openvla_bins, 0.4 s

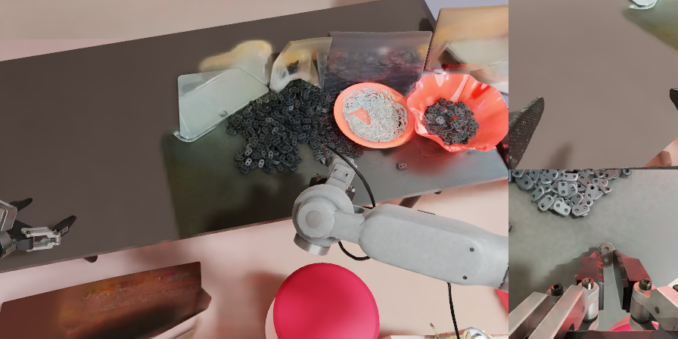R 185 32 907, 27 -10 96, 91 36 -22, 13. L -401 78 798, 31 -36 88, 93 32 -19, 99. Camera 855, -4 -45 -89

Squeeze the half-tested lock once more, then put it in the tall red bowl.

186 99 98 128 128 126 19 128 128 128 128 128 128 255
